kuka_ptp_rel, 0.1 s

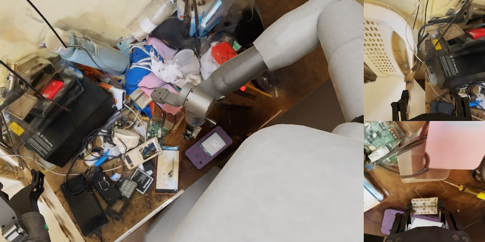R joints 51 49 -97 -104 128 31 -59, 278 -186 30, 0 -1 -100, 17 -99 1, 43. L joints 6 23 4 -125 -36 61 17, 463 224 235, 79 -11 -60, -15 -99 -1, 72. Camera 133 38 940, 20 -23 -95, -76 -65 0

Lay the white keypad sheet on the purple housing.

R: PTP_REL {A1 -0.33, A2 -0.04, A3 0.11, A4 -0.37, A5 0.14, A6 -1.00, A7 -0.41}
R: GRIP(35.1)
